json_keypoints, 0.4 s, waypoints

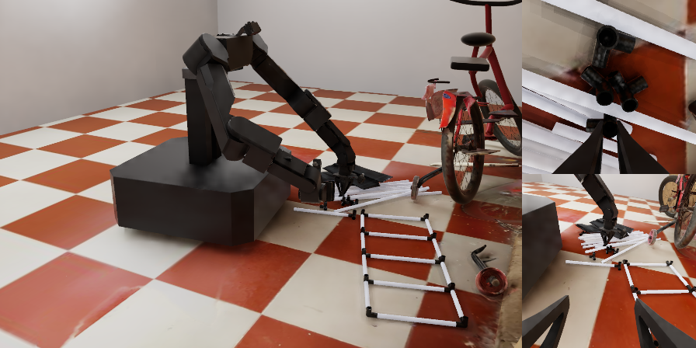R 533 -185 267, -2 97 -25, 100 4 6, 65. L 523 343 45, -4 -9 -100, -44 -89 10, 13. Base. Camera 849 -1698 878, -31 89 -34, 94 34 0
{"right": {"points": [535.2, -301.3, 297.1, 490.4, -186.8, 264.2, 574.9, -183.7, 269.1]}, "left": {"points": [527.6, 353.6, 164.0, 515.4, 328.0, 46.2, 530.0, 357.8, 43.0]}, "base": [0.0, 0.0, 0.000]}

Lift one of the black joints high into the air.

{"right": {"points": [535.6, -298.1, 296.1, 506.2, -183.4, 263.2, 559.2, -181.2, 266.3]}, "left": {"points": [527.8, 350.4, 170.4, 519.4, 331.7, 51.7, 528.3, 349.5, 50.0]}, "base": [-0.2, 0.1, 0.000]}
